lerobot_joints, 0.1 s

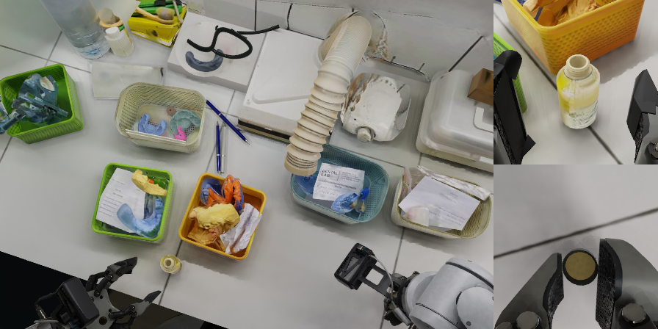R joints -63 -36 39 -122 -44 -12 87, 262 -207 37, 1 3 -100, 92 -39 0, 18. L joints 140 -75 -101 -105 102 -33 46, 181 219 85, 78 -61 -12, -61 -79 0, 55. Camera 210 48 891, 25 7 -97, 26 -97 0
{"right_j1.pos": -62.6, "right_j2.pos": -35.9, "right_j3.pos": 39.3, "right_j4.pos": -121.9, "right_j5.pos": -44.4, "right_j6.pos": -11.6, "right_j7.pos": 87.5, "right_grip.pos": 15, "left_j1.pos": 139.9, "left_j2.pos": -75.4, "left_j3.pos": -100.8, "left_j4.pos": -104.9, "left_j5.pos": 102.2, "left_j6.pos": -33.4, "left_j7.pos": 46.3, "left_grip.pos": 45}

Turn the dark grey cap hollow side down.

{"right_j1.pos": -31.4, "right_j2.pos": -36.6, "right_j3.pos": 5.8, "right_j4.pos": -118.5, "right_j5.pos": -36.5, "right_j6.pos": -0.2, "right_j7.pos": 87.7, "right_grip.pos": 0, "left_j1.pos": 139.9, "left_j2.pos": -75.4, "left_j3.pos": -100.8, "left_j4.pos": -104.9, "left_j5.pos": 102.2, "left_j6.pos": -33.4, "left_j7.pos": 46.3, "left_grip.pos": 44}
